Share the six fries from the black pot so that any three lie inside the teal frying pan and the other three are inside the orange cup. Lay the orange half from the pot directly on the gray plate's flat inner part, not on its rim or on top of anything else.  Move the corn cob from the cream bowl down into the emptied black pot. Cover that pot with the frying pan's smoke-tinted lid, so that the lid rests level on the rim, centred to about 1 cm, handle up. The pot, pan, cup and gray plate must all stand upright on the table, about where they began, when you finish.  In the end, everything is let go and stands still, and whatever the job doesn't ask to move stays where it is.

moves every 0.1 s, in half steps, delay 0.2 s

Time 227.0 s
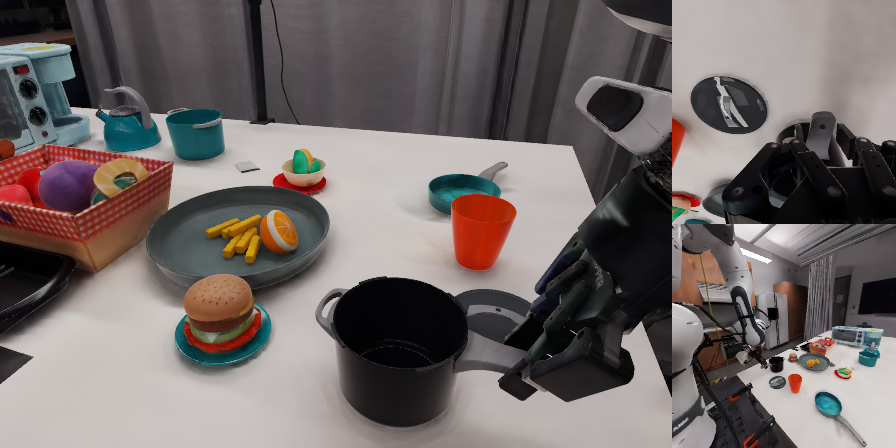C530 R531570310464592517460500408042e595413316

R498512499
R500508500
hold
hold
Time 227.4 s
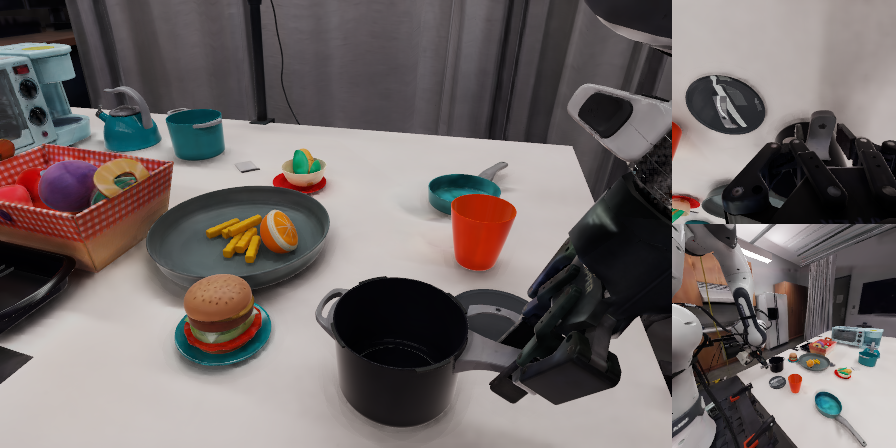C530 R530571311463591516459500409042e593414316

hold
R503480499
R504462497
R500426500499500497500
R499398502499498493500
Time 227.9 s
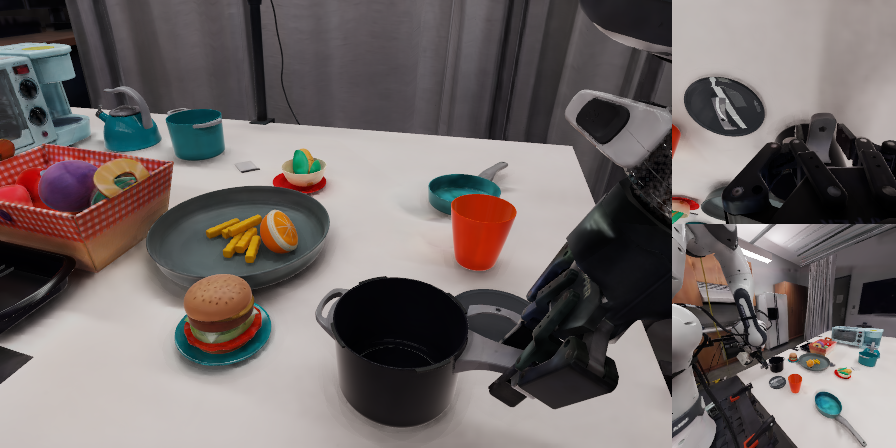C530 R529572310463592516458500409042e593414316

R508404502496496494500
R504422506495494488500
R495444515492492485500
R488464521492490485500
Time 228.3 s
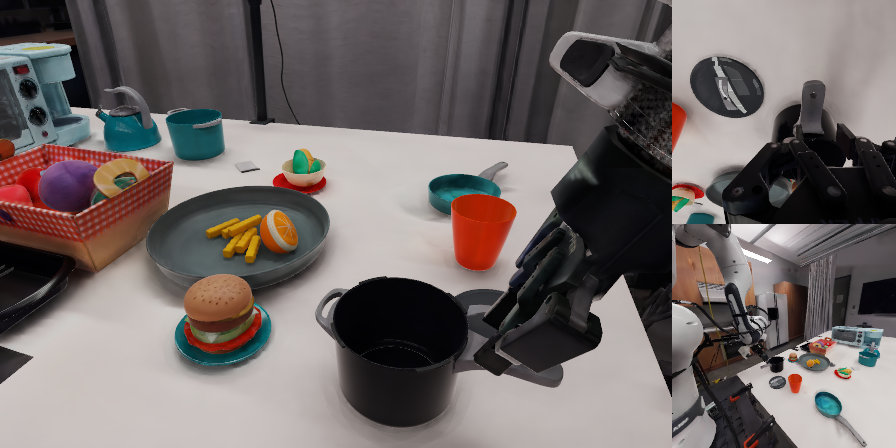C530 R526563311465592517457501410042e599410318

R473472527493488483500
R469476531491488482500
R476480526490488484500
R461488547495476484500
